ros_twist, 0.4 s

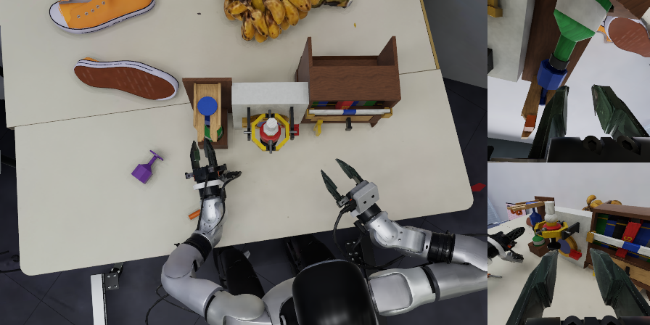R 263 -105 205, 91 41 -9, 41 -91 0, 38. L 402 168 123, 99 -1 10, 6 90 -44, 29. Camera 140 118 1106, 19 -4 -98, -21 -98 0

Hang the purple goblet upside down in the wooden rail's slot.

right_twist: {linear: {x: 0.000, y: 0.000, z: 0.000}, angular: {x: 0.00, y: 0.00, z: 0.00}}
right_gripper: {position: 0.039}
left_twist: {linear: {x: -0.005, y: 0.023, z: -0.026}, angular: {x: -0.58, y: 0.00, z: 0.43}}
left_gripper: {position: 0.028}
